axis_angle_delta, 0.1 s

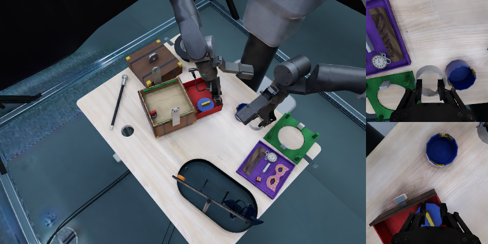R 297 57 99, -23 24 -94, 70 71 1, 24. L 272 219 104, 11 0 -99, -15 -99 -1, 27. Camera 731 332 879, -30 -33 -90, -74 67 0

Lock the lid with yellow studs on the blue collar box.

right position: 1.3 -1.5 -0.5; rotation: -0.06 -0.06 1.00 8.4; gripper: 2.3
left position: -1.7 -3.2 -0.9; rotation: -0.74 0.67 0.04 0.7; gripper: 3.9
